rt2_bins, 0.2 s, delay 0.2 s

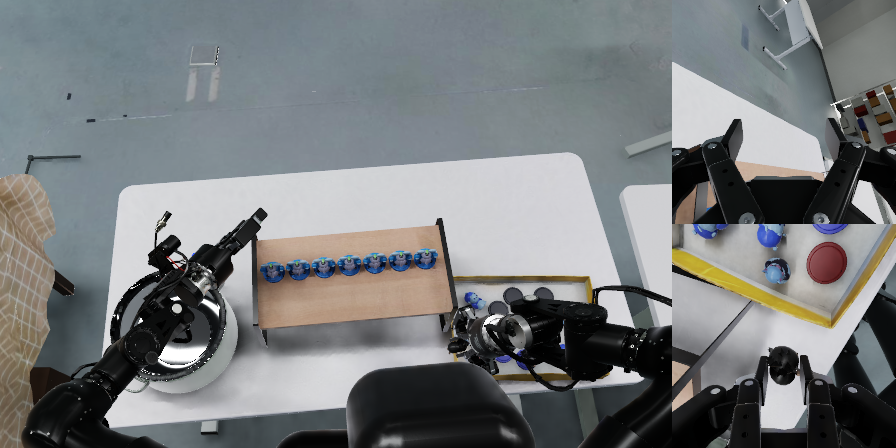R 300 -170 125, 11 26 -96, -92 -34 -20, 30. L 515 236 267, 84 -49 -25, -8 -57 82, 75. Camera 10 48 1278, 44 3 -90, 1 -100 -2

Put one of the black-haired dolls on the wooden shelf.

0 126 141 120 128 128 131 221 112 126 125 152 130 114 68
